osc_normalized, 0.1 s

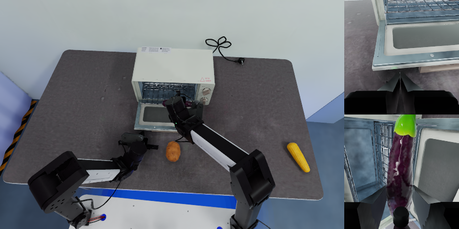R 456 -38 133, 78 14 -61, -61 -3 -79, 37. L 349 107 37, 88 -7 -46, -8 -100 -1, 2. Camera 18 -46 865, 47 3 -88, 6 -100 0

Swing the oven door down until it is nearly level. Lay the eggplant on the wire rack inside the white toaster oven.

[0.062, 0.082, 0.001, 0.008, -0.049, -0.041, 0.46, 0.000, 0.000, 0.000, 0.000, 0.000, 0.000, 0.96]
